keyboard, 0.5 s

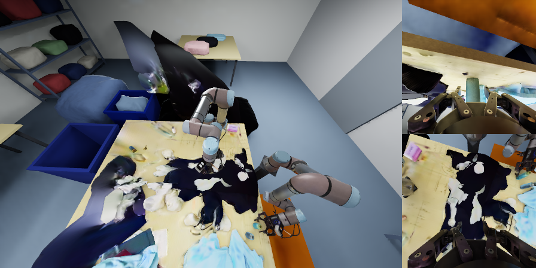R 47 786 275, 0 100 0, 25 0 -97, 60. L 430 1118 -72, -83 52 -22, 26 0 -97, 66. Camera 1152, 0 82 57, 100 0 0

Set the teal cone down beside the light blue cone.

L> d16 r20 w4
